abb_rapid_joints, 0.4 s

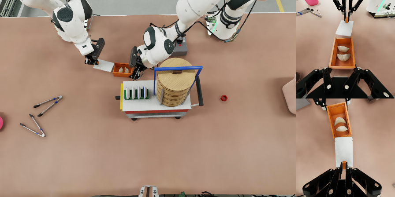R joints 47 -8 -9 -170 3 166 -38, 262 -315 70, 2 6 -100, 96 -27 1, 14. L joints -35 48 -34 -108 -73 180 117, 300 -101 14, -7 -61 -79, -99 11 0, 75. Camera 829 27 933, -35 -2 -94, 0 100 -2
T_ROB_R: MoveAbsJ [46.7,-8.1,-8.8,-170.0,3.4,166.0,-38.3], vmax, fine, tool0;
T_ROB_R: g_MoveTo 14.4;
T_ROB_L: MoveAbsJ [-35.0,48.1,-33.6,-108.2,-72.8,179.7,116.6], vmax, fine, tool0;
T_ROB_L: g_MoveTo 75.0;

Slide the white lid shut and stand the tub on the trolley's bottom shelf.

T_ROB_R: MoveAbsJ [48.6,-4.4,-9.4,-168.4,7.3,168.0,-40.7], vmax, fine, tool0;
T_ROB_R: g_MoveTo 0.0;
T_ROB_L: g_MoveTo 35.1;
